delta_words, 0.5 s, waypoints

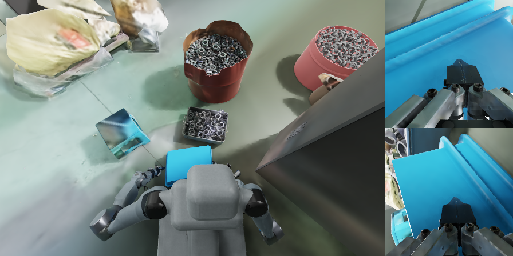R 172 1449 313, -54 45 71, 23 89 -38, 0. L -237 1448 268, 49 75 44, 3 -52 85, 0. Camera 1550, 0 92 40, 100 0 0

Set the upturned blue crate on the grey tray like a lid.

R left 34 up 6 near 10 tipaway 0 L right 33 up 11 away 2 tipaway 0
